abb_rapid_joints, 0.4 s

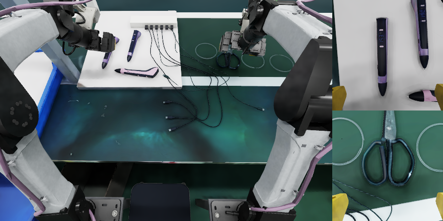R joints -3 129 113 -46 4 6, 546 -271 105, 45 -9 -89, -17 -99 1, 94. L joints 5 118 98 -33 9 12, 540 256 142, 61 -10 -78, -16 -99 0, 93. Camera 53 -3 563, 45 1 -89, 1 -100 0
T_ROB_R: MoveAbsJ [-3.3,129.0,112.5,-46.1,3.5,5.7], vmax, fine, tool0;
T_ROB_R: g_MoveTo 93.7;
T_ROB_L: MoveAbsJ [5.2,118.2,98.3,-32.5,9.3,11.6], vmax, fine, tool0;
T_ROB_L: g_MoveTo 93.5;

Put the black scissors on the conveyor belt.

T_ROB_R: MoveAbsJ [-3.3,126.7,111.7,-47.1,3.1,5.9], vmax, fine, tool0;
T_ROB_R: g_MoveTo 94.4;
T_ROB_L: g_MoveTo 94.4;
